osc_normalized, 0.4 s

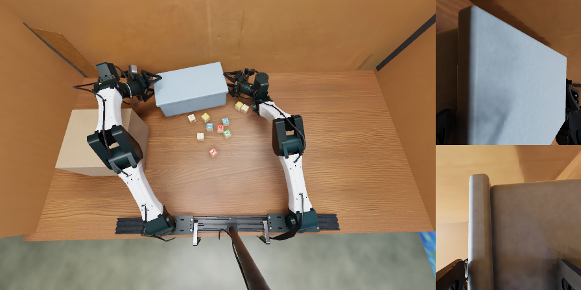R 646 -2 98, 50 86 -4, -8 -1 -100, 65. L 591 314 149, 57 -66 -49, 12 -52 84, 86. Camera 68 36 788, 33 1 -94, -2 -100 -2

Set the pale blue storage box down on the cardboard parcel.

[0.005, 0.006, 0.109, 0.009, -0.085, -0.005, 0.06, 0.005, -0.040, 0.168, -0.018, -0.083, -0.049, -0.89]
